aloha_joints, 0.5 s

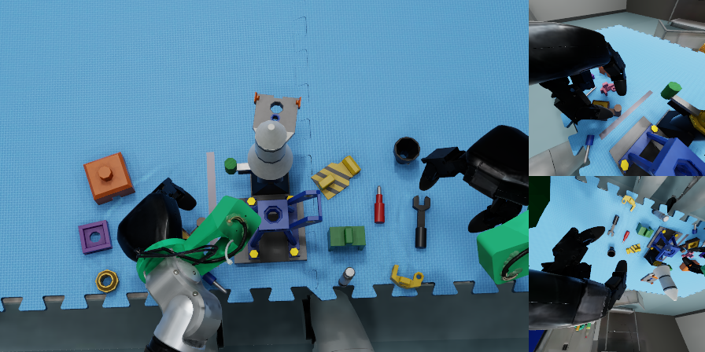R joints -25 -59 5 22 -5 -39 40, 285 -208 190, -15 34 -93, 67 72 16, 61, tips -5 47 136, -8 117 134, -43 38 56. L joints -16 10 -24 -6 47 64 -10, 317 105 64, 15 -33 -93, -94 -34 -3, 34, tips 9 -65 134, 8 -104 135, -37 -38 67. Camera 79 29 1040, 29 -2 -96, -7 -100 0
[-0.286, 0.174, -0.422, -0.109, 0.824, 1.119, -0.166, 0.33, 0.009, -0.065, 0.134, 0.008, -0.104, 0.135, -0.037, -0.038, 0.067, -0.431, -1.034, 0.093, 0.392, -0.086, -0.684, 0.697, 0.58, -0.005, 0.047, 0.136, -0.008, 0.117, 0.134, -0.043, 0.038, 0.056]

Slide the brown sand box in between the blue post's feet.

[-0.288, 0.132, -0.396, 0.002, 0.790, 1.052, -0.099, 0.32, 0.010, -0.066, 0.134, 0.008, -0.104, 0.135, -0.037, -0.038, 0.067, -0.431, -1.034, 0.093, 0.392, -0.086, -0.684, 0.697, 0.57, -0.005, 0.046, 0.136, -0.008, 0.118, 0.134, -0.043, 0.038, 0.056]
